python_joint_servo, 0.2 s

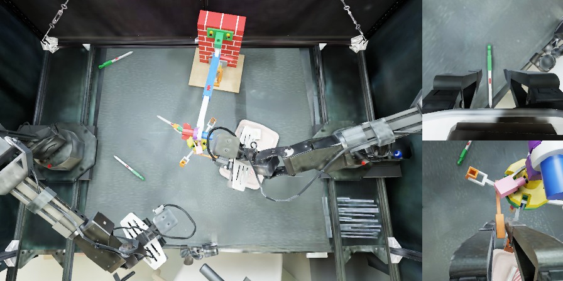R joints 16 -8 27 -40 35 57, -52 -28 215, 17 70 -69, 97 -24 0, 8. L joints -44 14 11 17 62 -93, -249 140 93, 16 -22 -96, -77 -64 2, 29. Camera -165 -10 877, 23 -1 -97, -1 -100 1
right.servo_j([0.282, -0.139, 0.465, -0.696, 0.615, 0.994])
right.gripper.move(0.008)
left.servo_j([-0.772, 0.251, 0.184, 0.304, 1.086, -1.627])
left.gripper.move(0.029)

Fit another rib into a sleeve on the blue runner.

right.gripper.move(0.000)
left.servo_j([-0.786, 0.268, 0.213, 0.330, 1.061, -1.663])
left.gripper.move(0.030)
